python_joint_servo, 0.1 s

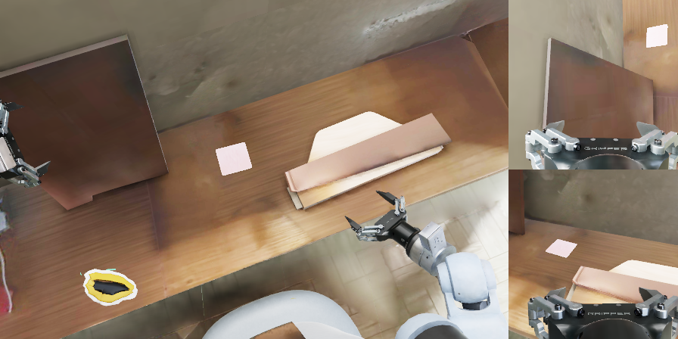R joints -113 76 71 136 18 -31 -38, 298 -322 216, 78 23 -58, 30 -95 2, 103. L joints 120 24 -119 -96 -15 29 74, 571 274 536, 56 -23 -80, -82 1 -57, 103. Camera 166 12 1183, 30 -11 -95, -35 -94 0
right.servo_j([-1.978, 1.321, 1.238, 2.382, 0.320, -0.547, -0.670])
right.gripper.move(0.103)
left.servo_j([2.096, 0.427, -2.074, -1.678, -0.265, 0.499, 1.293])
left.gripper.move(0.103)

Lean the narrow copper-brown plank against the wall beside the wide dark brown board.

left.servo_j([2.093, 0.428, -2.072, -1.682, -0.267, 0.500, 1.293])
